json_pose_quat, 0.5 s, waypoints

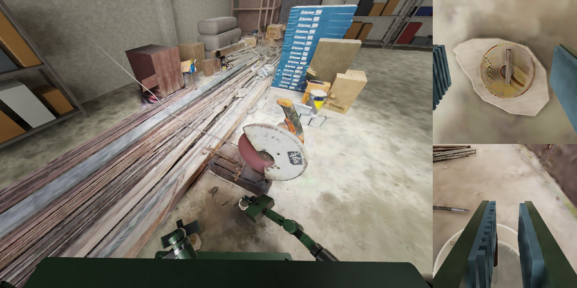R 548 -141 80, 68 54 -50, 62 -78 -1, 13. L 356 188 126, 30 14 -94, 44 -90 0, 59. Base. Camera 141 -2 939, 72 3 -70, 2 -100 -3
{"right": {"position": [0.548, -0.141, 0.080], "rotation": [0.168, -0.818, -0.284, -0.471], "gripper": 0.013}, "left": {"position": [0.356, 0.188, 0.126], "rotation": [0.036, -0.960, -0.224, -0.165], "gripper": 0.059}, "base": [0.000, 0.000, 0.000]}

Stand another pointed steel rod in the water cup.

{"right": {"position": [0.540, -0.109, 0.100], "rotation": [0.195, -0.807, -0.437, -0.347], "gripper": 0.028}, "left": {"position": [0.355, 0.188, 0.126], "gripper": 0.060}, "base": [0.000, 0.000, -0.002]}
